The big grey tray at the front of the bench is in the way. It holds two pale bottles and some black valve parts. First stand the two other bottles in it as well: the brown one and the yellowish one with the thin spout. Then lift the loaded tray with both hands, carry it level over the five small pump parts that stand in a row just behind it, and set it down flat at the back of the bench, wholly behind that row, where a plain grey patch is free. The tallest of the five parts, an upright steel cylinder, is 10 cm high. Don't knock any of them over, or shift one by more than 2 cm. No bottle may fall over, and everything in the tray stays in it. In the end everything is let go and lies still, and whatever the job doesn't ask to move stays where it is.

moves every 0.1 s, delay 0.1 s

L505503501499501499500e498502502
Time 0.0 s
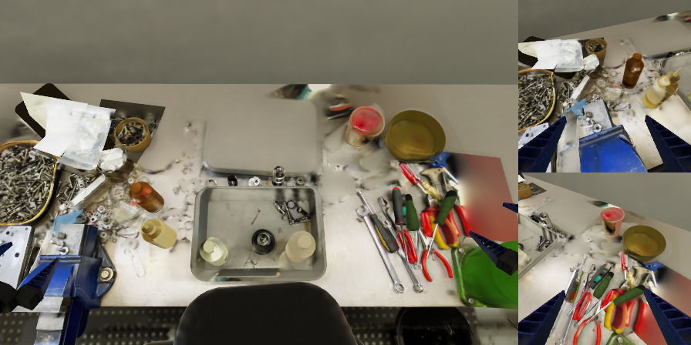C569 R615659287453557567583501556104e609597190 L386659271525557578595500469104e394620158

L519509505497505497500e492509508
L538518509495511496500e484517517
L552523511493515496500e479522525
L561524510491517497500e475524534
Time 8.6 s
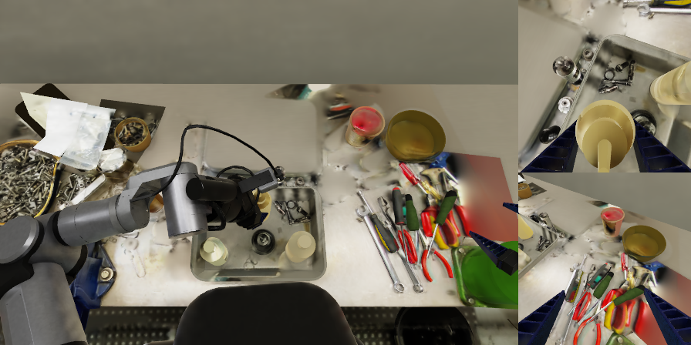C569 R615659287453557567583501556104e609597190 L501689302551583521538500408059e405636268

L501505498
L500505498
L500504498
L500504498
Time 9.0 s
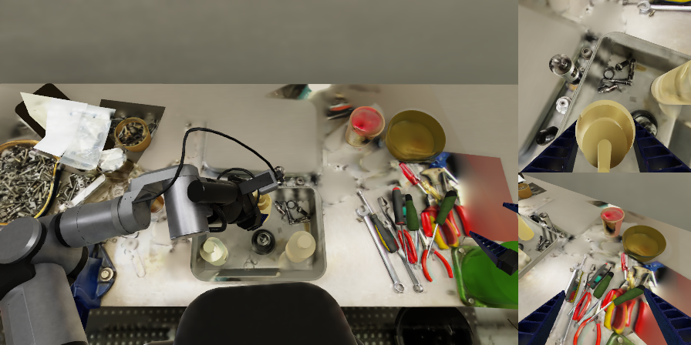C569 R615659287453557567583501556104e609597190 L501691302551583521538500408059e405637268

L501503499
L501503499
L501504499
L500504499
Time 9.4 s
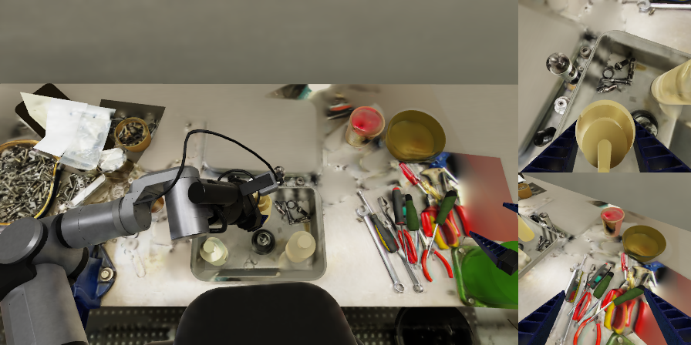C569 R615659287453557567583501556104e609597190 L501692302551583521538500407059e405638268

L500504499
L500503499
L500504499
L500504499
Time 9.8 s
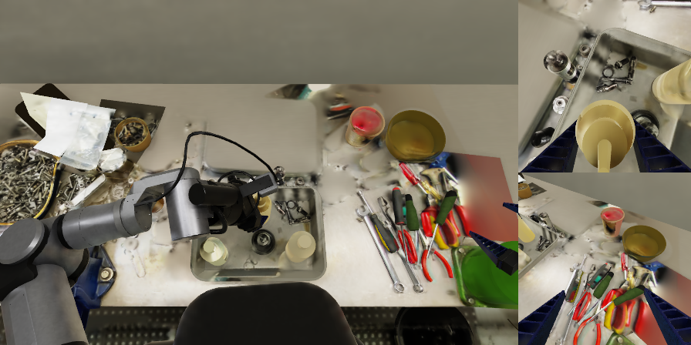C569 R615659287453557567583501556104e609597190 L501693302551583521538500408059e405638267

L500504499
L500502499
hold
hold
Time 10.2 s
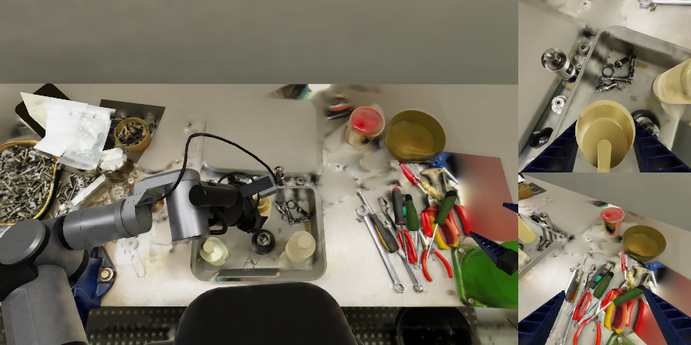C569 R615659287453557567583501556104e609597190 L500694302551583521538500408059e405639267

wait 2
L500500500500501500540
L500499500500501500540
L496495499500500500539
L493490498500500500519
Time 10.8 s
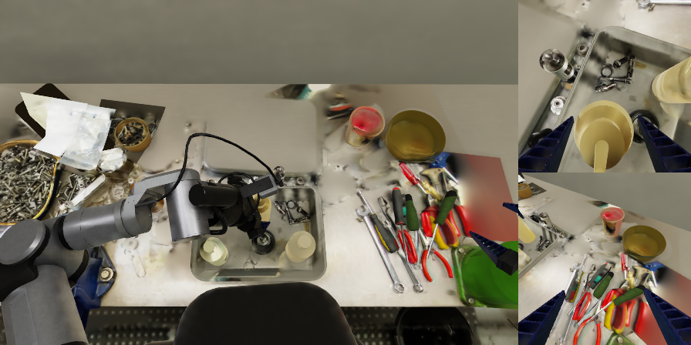C569 R615659287453557567583501556104e609597190 L500694301552583521537500407099e404638267

L491487498500500500505
L491487498
L491488498
L492488497
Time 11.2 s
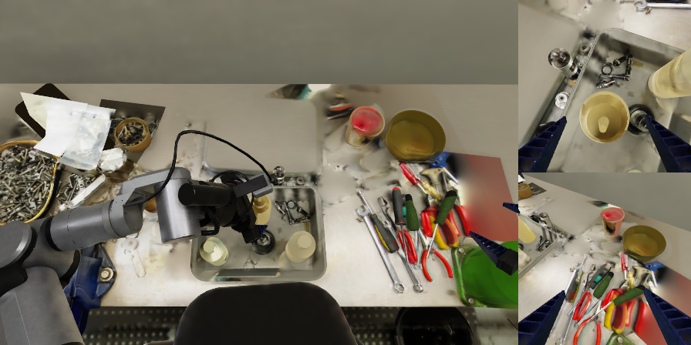C569 R615659287453557567583501556104e609597190 L497689300552583521537500407103e401636266

L491488497
L491487497
L494492499
L498497500
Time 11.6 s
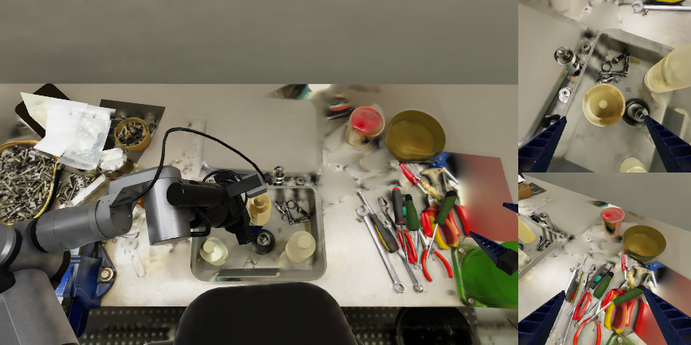C569 R615659287453557567583501556104e609597190 L495684299552583521537500407103e399633265

hold
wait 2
L491501504500499501500e496500497
L471501516499495502500e486503489
L442502529498490504500e474505478
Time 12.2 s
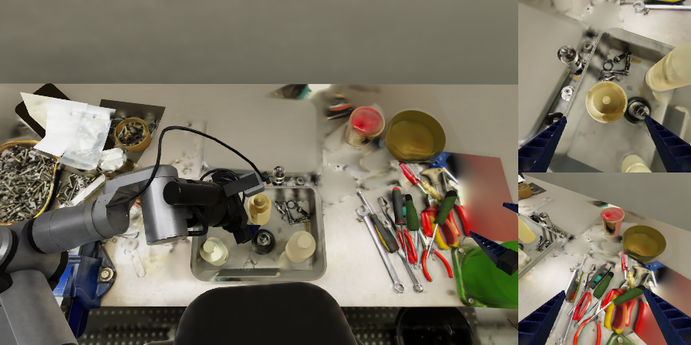C569 R615659287453557567583501556104e609597190 L490684301551583522539500408103e395633261

L415502535497487505500e465504468
L396502530496486506500e461500460
L387500519495486507500e463495456
L390496506495488508500e468489457
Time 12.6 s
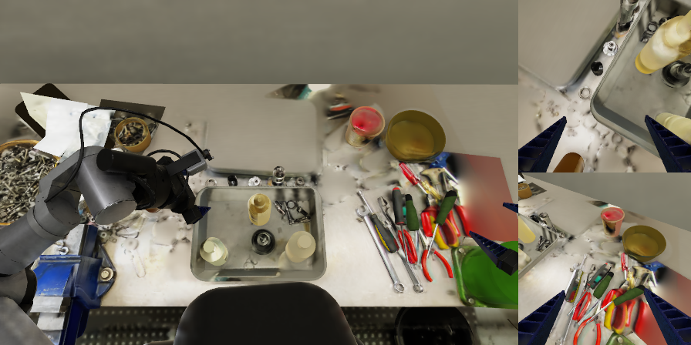C569 R615659287453557567583501556104e609597190 L450685311539589525554500416103e383633248

L403493496496491507500e474486462
L426491492497494505500e482487470
L455494493498497503500e490491482
L482497497e496496493
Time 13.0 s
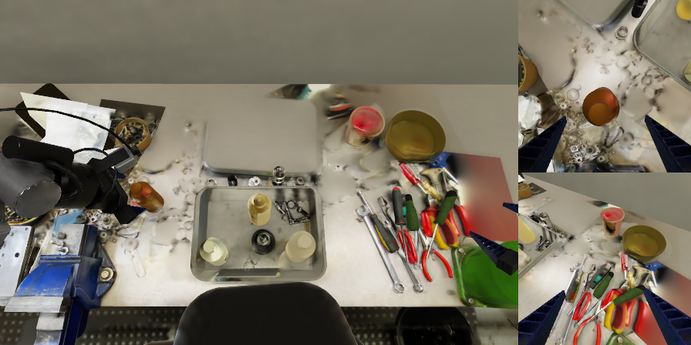C569 R615659287453557567583501556104e609597190 L420681307530592524561500421103e375629236

L495500499
hold
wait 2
L504519504e504511504
L516552512499499500500e512531511
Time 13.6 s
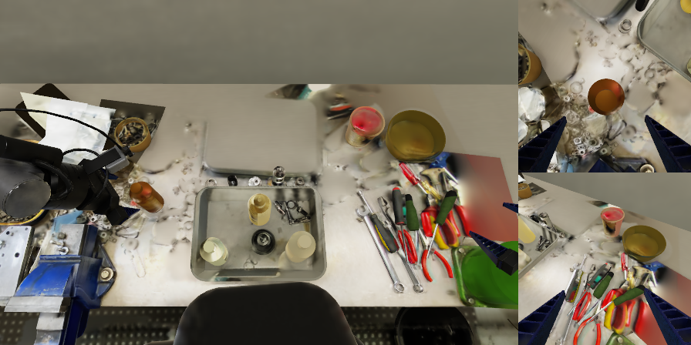C569 R615659287453557567583501556104e609597190 L418683308529593524561501421103e376631235

L524562510e515536512
L516533503e509519506
L504507501
hold
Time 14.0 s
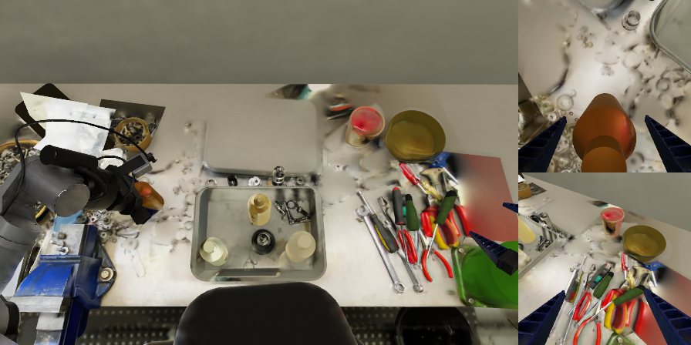C569 R615659287453557567583501556104e609597190 L424699311530593523562499421103e379638238

hold
hold
L501500501501500500460
L501500501501500500460
L501500500500500500460
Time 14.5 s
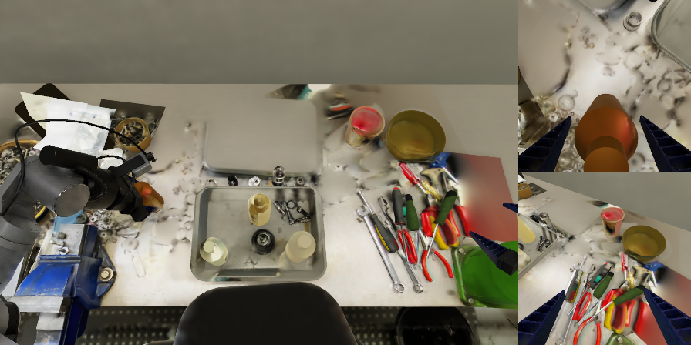C569 R615659287453557567583501556104e609597190 L424699311529593523562500421070e379638238

L500500500500500500460
L500500500500500500460
L500500500500500500460
L500500500500500500460
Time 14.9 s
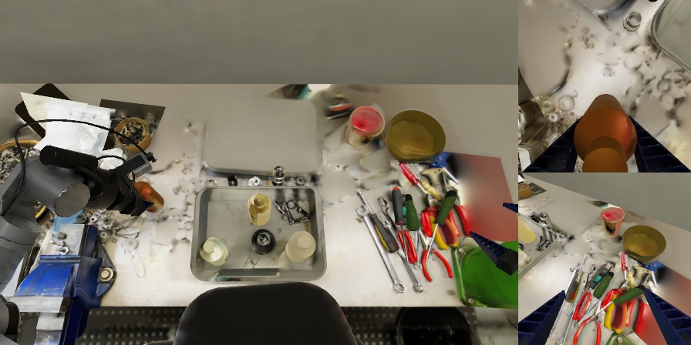C569 R615659287453557567583501556104e609597190 L424699311529593523562500421057e379638238

L500500500500500500460
L500494500
L500488500
L500483501
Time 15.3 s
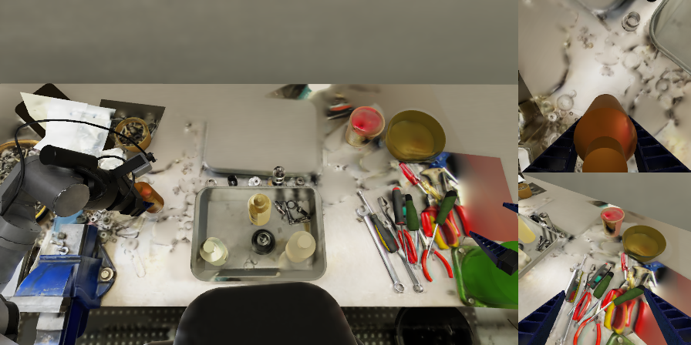C569 R615659287453557567583501556104e609597190 L424697311530593523562499421056e378638238

L500483501
L500483501
L499483502
L499483502
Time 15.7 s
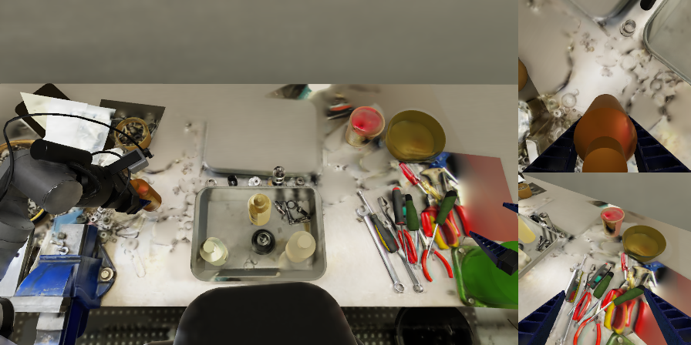C569 R615659287453557567583501556104e609597190 L424691311530593523562499421056e378635239

L499484502
L500488501
L500488501
L500485501
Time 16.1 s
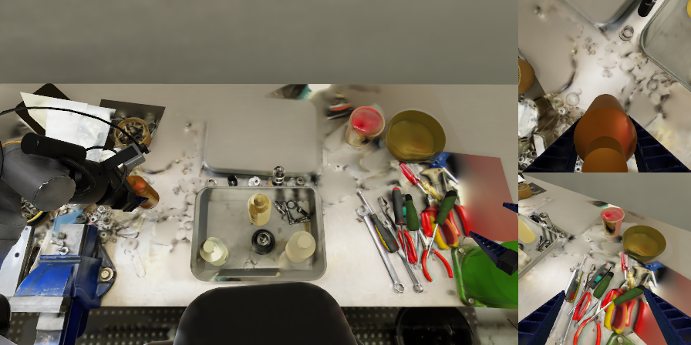C569 R615659287453557567583501556104e609597190 L424686311530593523562499421056e378633240

L499483502
L499483502
L499483501
L499484502
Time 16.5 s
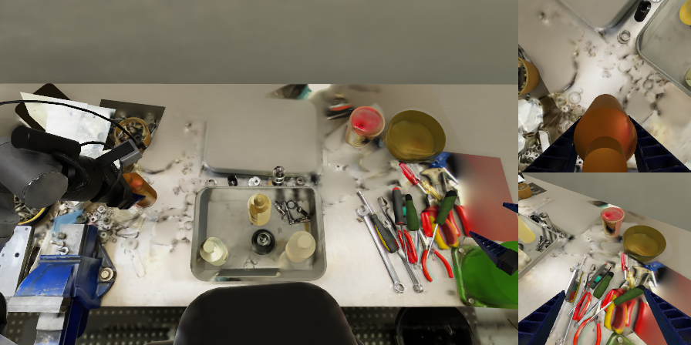C569 R615659287453557567583501556104e609597190 L425680311530593523562499421056e378630241

L499490502
L499495501
L499498500
L499499501
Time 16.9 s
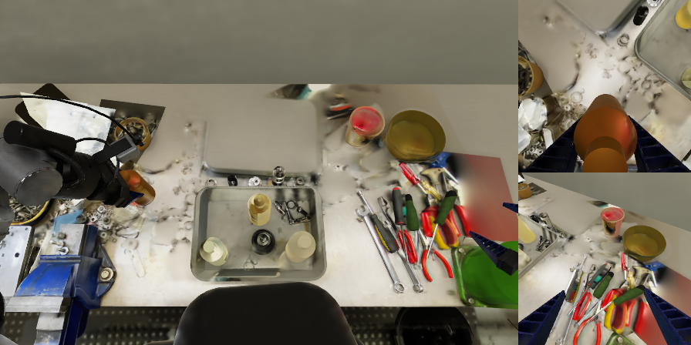C569 R615659287453557567583501556104e609597190 L425678311530593523562500421056e379630243

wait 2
L507500501e502501504
L529503502499501499490e509504514
L560506499499504497490e519507527
L583506495499506497490e528507537
L593505488500508499490e537502542
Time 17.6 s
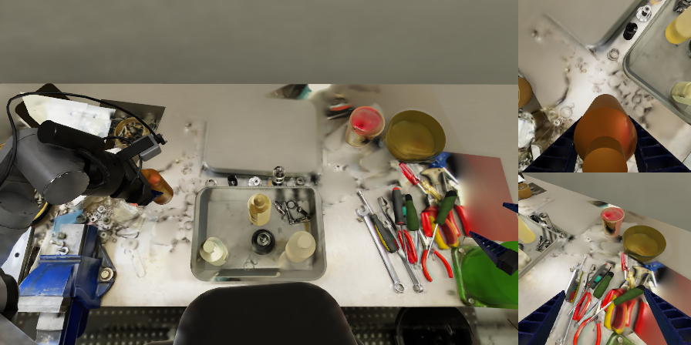C569 R615659287453557567583501556104e609597190 L445680312533592521560497420056e385631251

L592503480501509501490e541497542
L580502474502509502490e541493536
L562502475502508502490e535491528
L537502483501506502490e523492517
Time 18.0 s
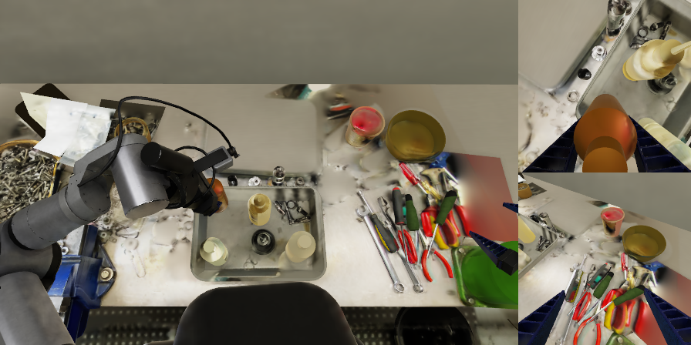C569 R615659287453557567583501556104e609597190 L477681304533593519552499415056e398630265

L514501493501503501490e510496507
L503500499
hold
hold
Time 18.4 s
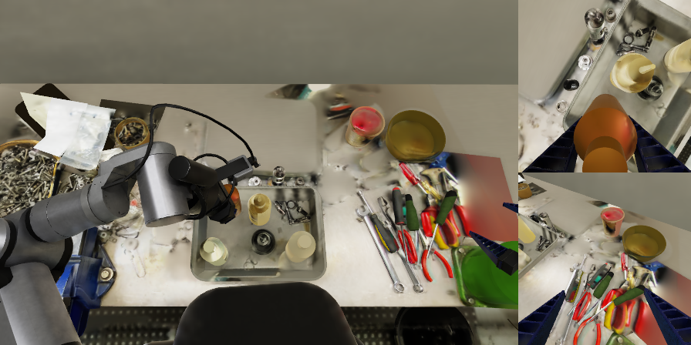C569 R615659287453557567583501556104e609597190 L481681303532593519550500413056e402629268

hold
R500500500500500500460 L501506499
R500500500500500500460 L501512499
R500500500500500500466 L500515499
R500500500500500500485 L501514499
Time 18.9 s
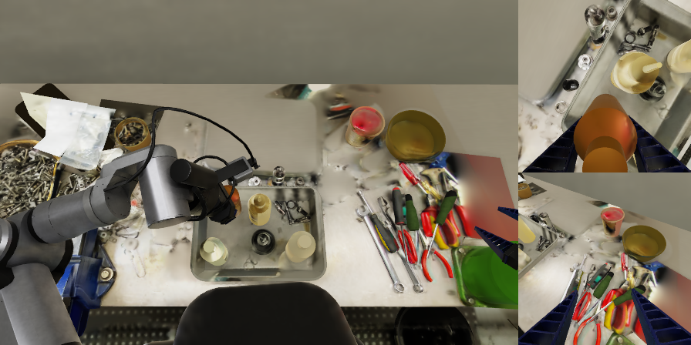C569 R615659287453557567583501556061e609597190 L481685303532593519550500414056e401630267

R500500500500500500495 L501513499
L501512498
L501511499
L501509499
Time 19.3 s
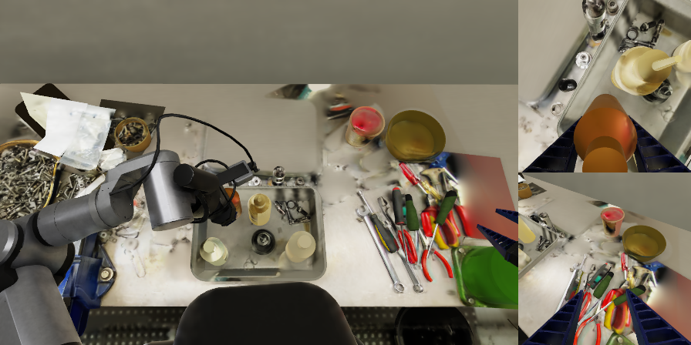C569 R615659287453557567583501556057e609597190 L481689303532593519550500414056e401632267

L501508499
L501508499
L501507499
L501506499
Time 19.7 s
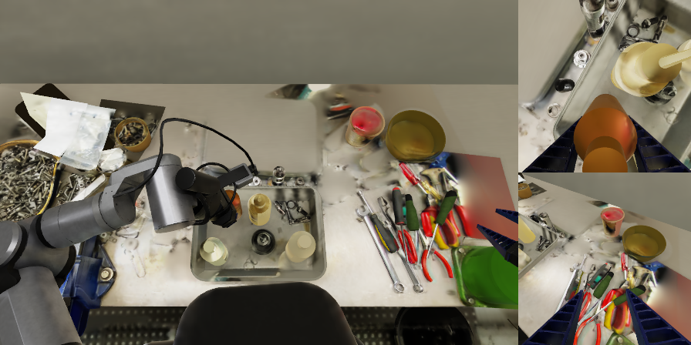C569 R615659287453557567583501556057e609597190 L481692302532593519550500413056e401634266

L501506500
L501505500
L501505500
L501505500
